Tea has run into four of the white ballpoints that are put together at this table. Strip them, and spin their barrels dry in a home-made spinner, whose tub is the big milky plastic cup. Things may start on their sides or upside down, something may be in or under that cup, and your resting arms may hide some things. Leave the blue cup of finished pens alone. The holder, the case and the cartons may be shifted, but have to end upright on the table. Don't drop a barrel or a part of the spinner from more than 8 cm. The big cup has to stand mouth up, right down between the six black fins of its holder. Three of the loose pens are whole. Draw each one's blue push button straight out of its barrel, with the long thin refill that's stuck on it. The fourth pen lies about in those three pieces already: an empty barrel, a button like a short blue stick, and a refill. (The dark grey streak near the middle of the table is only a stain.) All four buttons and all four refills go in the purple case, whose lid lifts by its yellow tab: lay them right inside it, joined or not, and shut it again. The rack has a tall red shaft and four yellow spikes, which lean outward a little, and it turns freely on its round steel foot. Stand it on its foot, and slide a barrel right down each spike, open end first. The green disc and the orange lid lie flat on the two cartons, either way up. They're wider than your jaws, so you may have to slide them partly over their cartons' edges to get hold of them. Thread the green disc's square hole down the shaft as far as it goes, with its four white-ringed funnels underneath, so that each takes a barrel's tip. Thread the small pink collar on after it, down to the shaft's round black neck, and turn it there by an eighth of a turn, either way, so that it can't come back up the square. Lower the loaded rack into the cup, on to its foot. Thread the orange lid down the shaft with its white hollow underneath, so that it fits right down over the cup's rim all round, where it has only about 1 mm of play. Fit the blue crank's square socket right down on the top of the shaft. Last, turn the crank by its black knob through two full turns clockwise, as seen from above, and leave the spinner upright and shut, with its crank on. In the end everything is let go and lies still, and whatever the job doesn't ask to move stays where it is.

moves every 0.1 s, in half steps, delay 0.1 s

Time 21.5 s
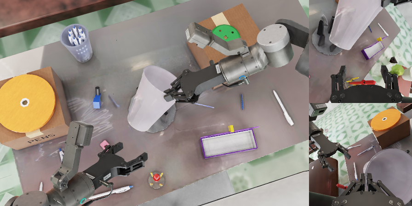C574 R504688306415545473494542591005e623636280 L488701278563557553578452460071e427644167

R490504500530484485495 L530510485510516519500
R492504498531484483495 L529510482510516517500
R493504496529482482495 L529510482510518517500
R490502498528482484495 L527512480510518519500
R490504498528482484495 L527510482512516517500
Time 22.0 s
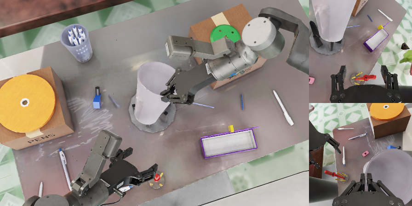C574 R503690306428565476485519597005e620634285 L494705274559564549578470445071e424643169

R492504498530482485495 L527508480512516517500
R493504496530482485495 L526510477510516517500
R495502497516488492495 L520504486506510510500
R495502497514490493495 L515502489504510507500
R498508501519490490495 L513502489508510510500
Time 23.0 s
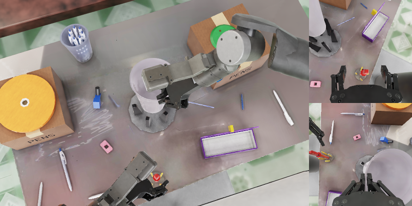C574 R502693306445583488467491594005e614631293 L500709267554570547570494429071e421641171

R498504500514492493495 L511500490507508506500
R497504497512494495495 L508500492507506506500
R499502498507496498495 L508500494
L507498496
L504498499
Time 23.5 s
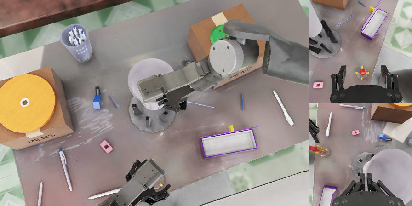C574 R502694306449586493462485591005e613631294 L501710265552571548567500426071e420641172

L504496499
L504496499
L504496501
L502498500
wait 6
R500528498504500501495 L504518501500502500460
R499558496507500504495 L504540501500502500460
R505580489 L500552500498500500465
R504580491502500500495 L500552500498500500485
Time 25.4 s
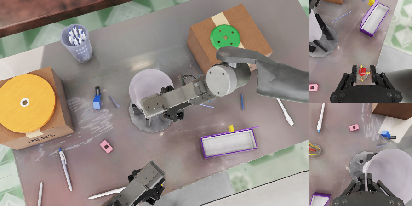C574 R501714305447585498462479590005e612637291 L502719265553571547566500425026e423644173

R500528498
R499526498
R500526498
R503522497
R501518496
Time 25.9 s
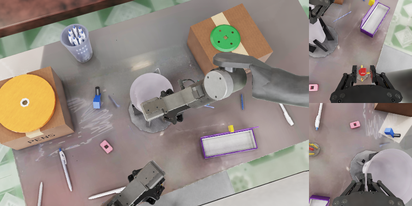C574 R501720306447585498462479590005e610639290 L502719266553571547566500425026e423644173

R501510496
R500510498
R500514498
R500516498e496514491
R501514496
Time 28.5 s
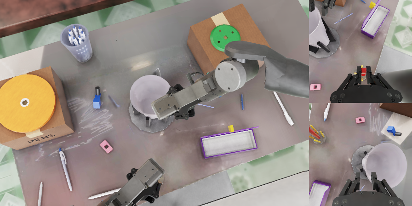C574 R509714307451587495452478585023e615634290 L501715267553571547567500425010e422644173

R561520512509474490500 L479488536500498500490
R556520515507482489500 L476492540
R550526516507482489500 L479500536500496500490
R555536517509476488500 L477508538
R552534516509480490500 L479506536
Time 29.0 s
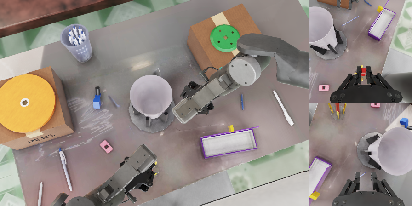C574 R522718310459591492434477572023e619629290 L497713274552571548568499426010e421645176

R550536514507482489500e506502493 L487502521
R556542515507478487500e503504495 L496498507
R548536514507482489500
R548536514507480489500
R555542517509476488500
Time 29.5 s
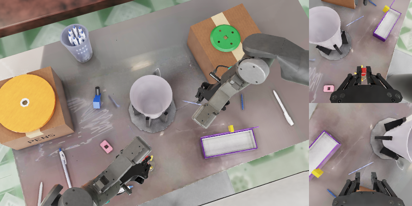C574 R534727313469595492420479556023e619629290 L495714277552571548568500427010e421647178

R550538516507480489500
R548536514507480489500
R553540519507476487500
R548534516507480489500
R547534517507480489500
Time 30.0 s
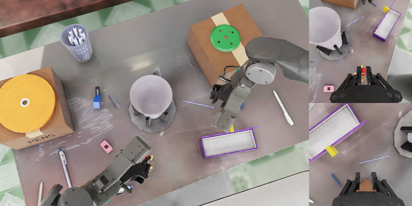C574 R547737317480598494409484537023e619629291 L495714277552571548568500427010e421647178

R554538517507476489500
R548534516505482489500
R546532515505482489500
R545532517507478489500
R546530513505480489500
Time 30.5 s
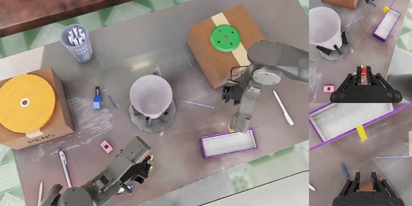C574 R558745321490599497402491519023e618629291 L495714277552571548568500427010e421647178

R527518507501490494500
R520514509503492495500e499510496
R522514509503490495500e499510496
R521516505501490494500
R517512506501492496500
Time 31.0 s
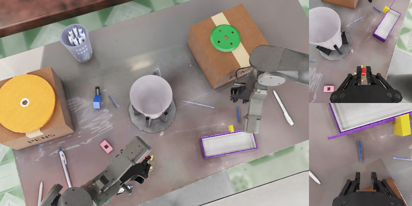C574 R565750323496600499400496507023e617631291 L495714277552571548568500427010e421647178

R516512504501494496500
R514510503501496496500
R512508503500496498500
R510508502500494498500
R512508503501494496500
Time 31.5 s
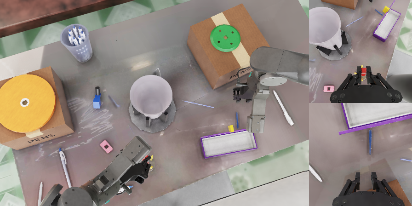C574 R569752324498600500400498502023e616631291 L495714277552571548568500427010e421647178

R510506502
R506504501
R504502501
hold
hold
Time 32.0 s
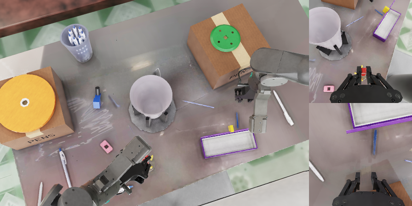C574 R570753325500600500400500500023e616631292 L495714277552571548568500427010e421647178

R494496480488500499488 L500514500
R486490464473500500488 L500530500
R481490460471502499492 L502528499
R484494472477502501500 L502516499
R488496474482500500500 L502506499
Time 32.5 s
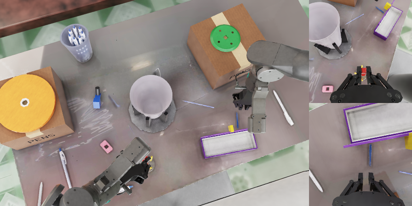C574 R568752317500599483400500500012e613632293 L495718277552571548568500427010e422648178

R492498482486502499500 L502506499
R492500484489502502500 L502506499
R495502486492500500500 L502506499
R497502487492500500500 L502504500
R497502487492500500500
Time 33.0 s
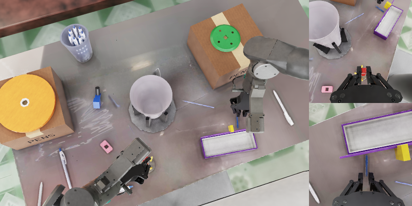C574 R566752312500596473400500501012e610634294 L495719277552571548568500427010e422648178

R499502487494502501500
R497502487494502501500 L502502499
R499502485492500498500 L502504499
R500502492
hold
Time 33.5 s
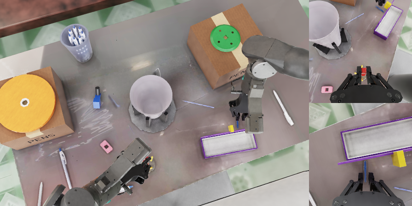C574 R565752309500594466400500501012e608635295 L495719277552571548568500427010e422648178

hold
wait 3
R501512496
R500520492
R500522490500498500500 L500502500
R501518494
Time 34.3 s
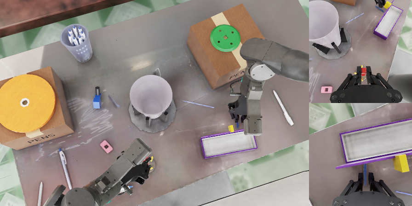C574 R565755308500594466400500501012e607636295 L495719277552571548568500427010e423648178

R501512496
R500510498
R500512500 L500502500
R500512500 L500504500
R502510500
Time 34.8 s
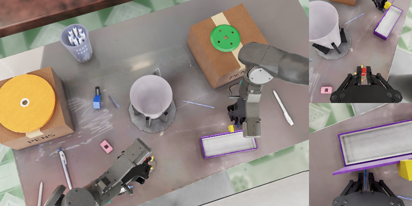C574 R565758307500594466400500501012e605638294 L495719277552570548568500427010e423648178

R500508500
R500506500 L498504500
R500506500 L498504500
R502504500 L496502499
L497502497
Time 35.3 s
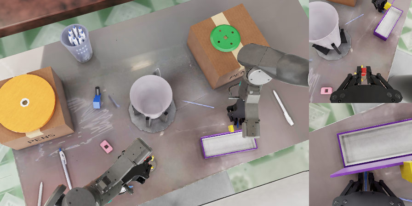C574 R565760307500594466400500501012e604639294 L496719278552570548568500427010e423649179

L497502497
L497502497
L497502497
L497502497
L498502500
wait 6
R500500500 L498502500500498500516
R500502500 L498502500500498500516
L500500498500498500514
R498502500 L503494503
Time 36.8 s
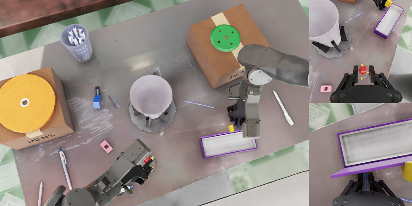C574 R565760307500594466400500500012e604639294 L495721277551571548569499427023e423648178

L503464503
L503432505501498496500
L503420505
L490444500496486491500
L479464495490474483500
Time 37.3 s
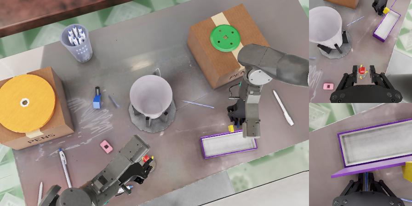C574 R565760307500594466400500500012e604639294 L494710277551571548571497430025e422646176

L473482492486470482500
L473486492487468485500
L475494492485468484500
L478502491485468484500
L475508492485466486500
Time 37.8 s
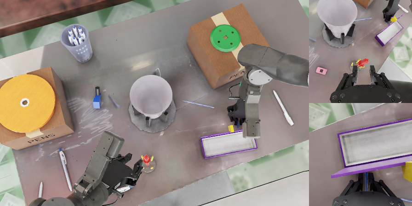C574 R565760307500594466400500500012e604639294 L487708274547571552585478453025e426643167

L478512491483466486500
L479514493485466486500
L479520493485466486500
L481524491483466486500
L481524491482466488500
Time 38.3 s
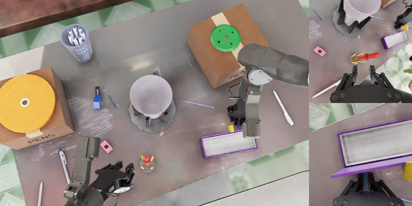C574 R565760307500594466400500500012e604639294 L482713271540575553591462484025e439645160

L481524493484466488500
L483524494484466488500
L481526491482466488500e576518493
L483524494482466488500
L481524493482466490500
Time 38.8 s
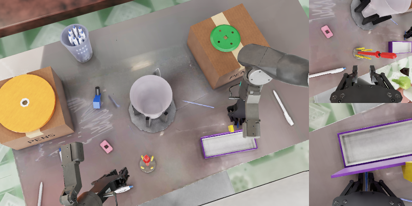C574 R565760307500594466400500500012e604639294 L477721268533580550586453518025e455649157

L481524493482466490500
L481524495482464490500
L480524497484464490500e546512515
L482522498484466488500e531512516
L477524492482468490500
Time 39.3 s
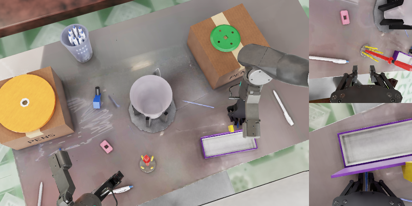C574 R565760307500594466400500500012e604639294 L473728265527585544571451550025e472653159

L479522495482466490500
L480522497482466490500e535516527
L480522497482466490500e517516525
L475524494480468491500
L479522495480466489500
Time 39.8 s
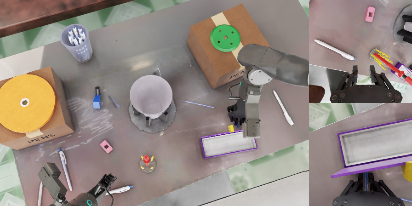C574 R565760307500594466400500500012e604639294 L469735261525590535549457576025e480656165

L480520497482466490500e508514527
L479520495482466490500e488514518
L478522491480468491500
L479520493480466491500
L481518495480466489500e481516520
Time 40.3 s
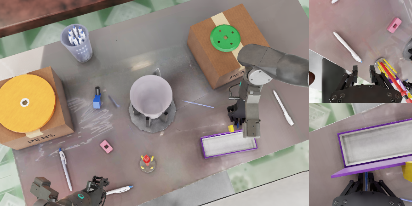C574 R565760307500594466400500500012e604639294 L465741258525594525521470593025e483660172

L479518493480468489500e462516513
L476520488478472491500
L488510499487480495500
L487508501491482496500e469506501
L489510495489480493500e456506496
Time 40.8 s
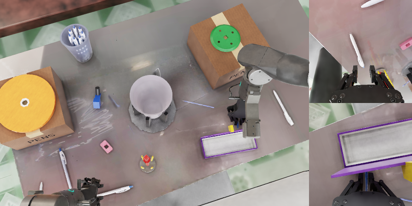C574 R565760307500594466400500500012e604639294 L462745256529594516496484599025e480663177

L483512492487482495500
L492504500493488496500
L491502502493488496500e464502496
L492504498491486496500e453500491
L487508493490488498500
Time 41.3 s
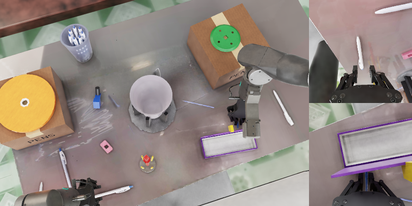C574 R565760307500594466400500500012e604639294 L460747255532594511483494598025e472664177

L493506496491486496500
L494504499493488496500e466500498
L494502501496494499500e470498495
L496500501
L499498504
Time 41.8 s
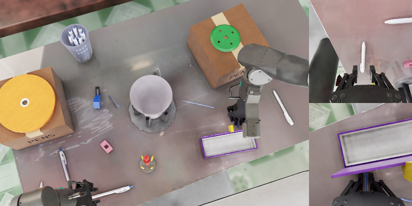C574 R565760307500594466400500500012e604639294 L458749253533594508475501597025e465664177

L499496506
L499496506
L499498504
hold
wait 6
R498502500500500500488
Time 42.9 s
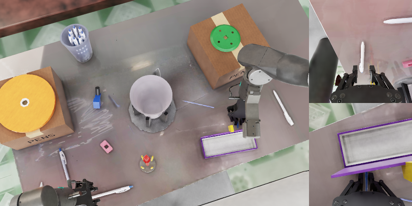C574 R565760307500594466400500500012e604639294 L458749254533594508475500597025e465664177

R498502500500500500488
R498502501500500500495
hold
hold
hold
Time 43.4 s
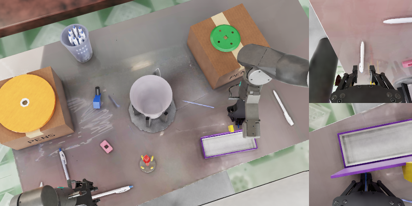C574 R565760307500594466400500500004e605639294 L458749254533594508475500597025e465664177

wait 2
R495464503501506502496
R492430506501514504496
R490418518502524507496
R486426523504532507496
R489434520504536507496
R490436514502536507496
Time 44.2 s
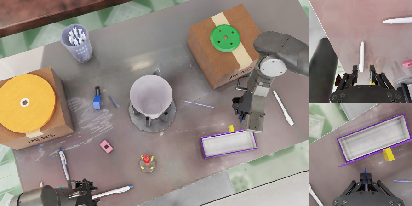C574 R565747308492594467401498517004e614632293 L458749254533594508475500597025e465664177

R494444499502536507496
R496450489501536504496
R499462469499536504496
R499470461499536506496
R498480450499536506496
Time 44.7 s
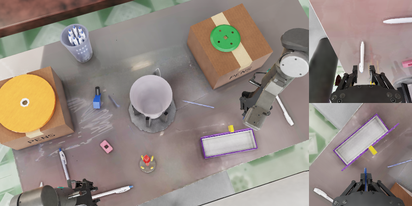C574 R564734306477594474414493551004e628622285 L458749254533594508475500597025e465664177

R496486450501536504496
R490494448501536502496
R488500448501536502496
R485506449501536504496
R489512452503536505496
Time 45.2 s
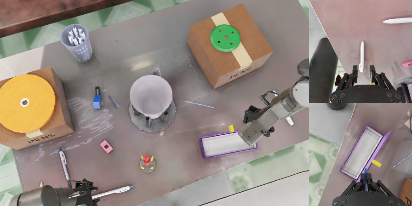C574 R563732295467593486436489576004e636617276 L458749254533594508475500597025e465664177

R487516460503536503496
R488518462503534503496
R491512477501520502496
R492512482502518500496
R488512491506522501496
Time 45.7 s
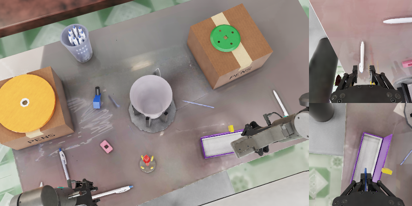C574 R561736288462593499460484590004e638617272 L458749254533594508475500597025e465664177

R486512482503520503496e501518486
R491508486500512500496e501514488
R488506497502512500496
R486506505504514501496
R485510501503516503496
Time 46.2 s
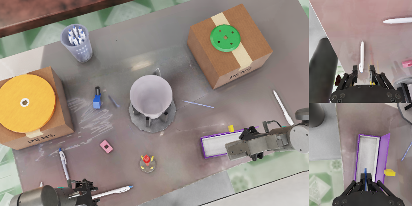C574 R559739286463592508473481594004e638620270 L458749254533594508475500597025e465664177

R485510501503516503496
R492508500502512500496
R495502503
R497500503
R497498503
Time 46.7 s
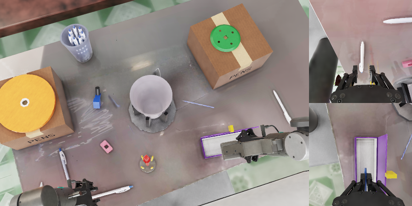C574 R557741286463592513482479596004e637622270 L458749254533594508475500597025e465664177

hold
hold
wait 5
R497526505
R493546511501500502496
R497552512
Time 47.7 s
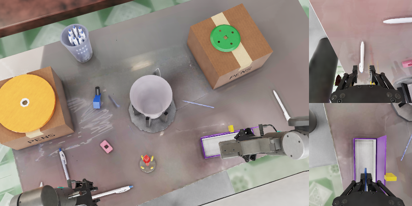C574 R556742287462592514483479596004e636624270 L458749254533594508475500597025e465664177

R505532503
R504526501
R500526500
R498528500
R500524500
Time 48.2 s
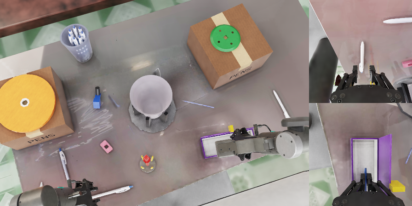C574 R555750289462591514483478596004e633630271 L458749254533594508475500597025e465664177

R502520499
R502518499
R502518499
R500518498
R502514499
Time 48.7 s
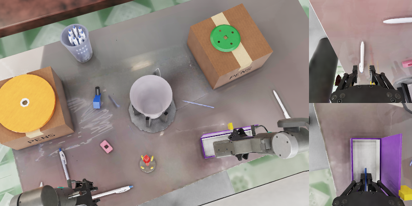C574 R554755290462591514483478596004e631633271 L458749254533594508475500597025e465664177

R502508499
R502504499
R503502497
R503502497
R503502497
R503502497
R503502497
hold
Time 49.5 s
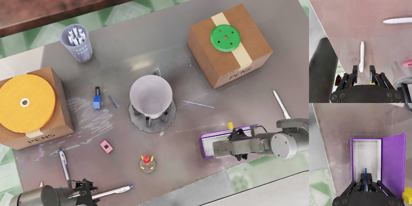C574 R554756290462591514483478596004e630634271 L458749254533594508475500597025e465664177

hold
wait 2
R500500500500500500514
R500500500500500500510
R500500500500500500507
hold
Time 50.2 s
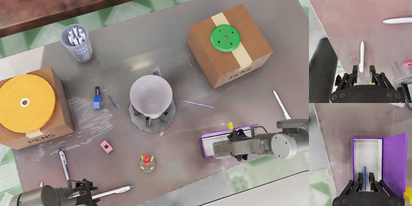C574 R554757290462591514483478596014e631634271 L458749254533594508475500597025e465664177

hold
hold
R507458496
R513416491
R487400478491504502500
R456404469483510502500
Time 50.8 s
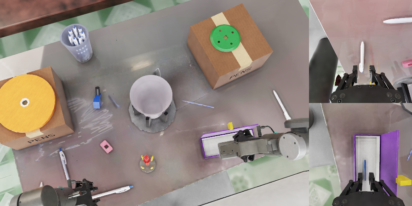C574 R557747287463592513483480596014e634628271 L458749254533594508475500597025e465664177

R439418506483514504500
R436430551487518503500
R450458581493516502500
R457482578495514505500
R472498574496514501500
